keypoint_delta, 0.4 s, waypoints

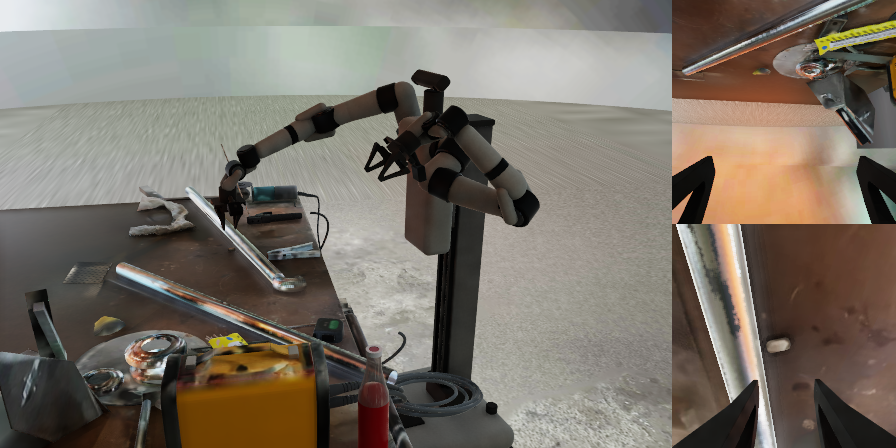R -350 722 1954, -2 100 2, -92 -1 -40, 35. L 101 436 1581, -74 63 -25, 33 1 -95, 89. Camera 816, 0 34 94, 100 0 0

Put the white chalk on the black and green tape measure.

R493500508502500494510501499
